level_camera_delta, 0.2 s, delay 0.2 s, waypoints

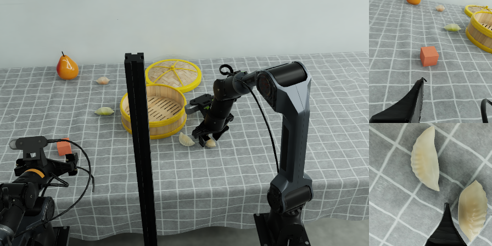R 74 842 933, -15 97 17, 80 1 60, 47. L -338 750 757, 8 44 90, 99 -14 -2, 100. Camera 862, 0 64 77, 100 0 0

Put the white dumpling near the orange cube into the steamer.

R500505500501500500453
